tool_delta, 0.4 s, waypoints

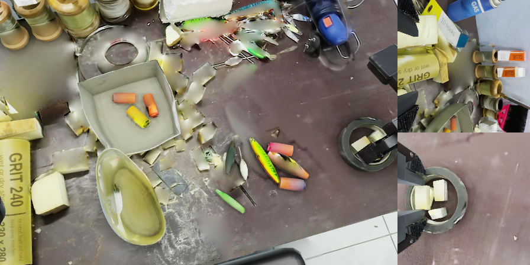R 349 728 200, -1 100 0, 87 0 49, 37. L -376 623 112, 0 57 82, 100 0 0, 82. Camera 767, 0 95 31, 100 0 0

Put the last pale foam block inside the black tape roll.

R500500505500500500490
